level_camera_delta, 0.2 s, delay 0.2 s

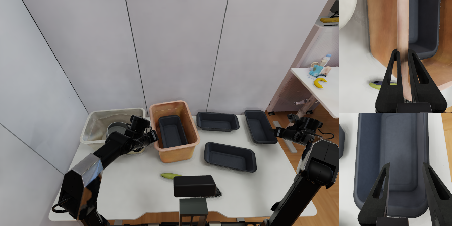R 553 720 537, -14 63 77, 95 30 -7, 41. L -93 637 435, 36 75 55, 85 -51 15, 12. Camera 815, -2 72 69, 100 3 0

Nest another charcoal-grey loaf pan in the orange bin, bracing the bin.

R521504503500501501501 L500500500500500500488
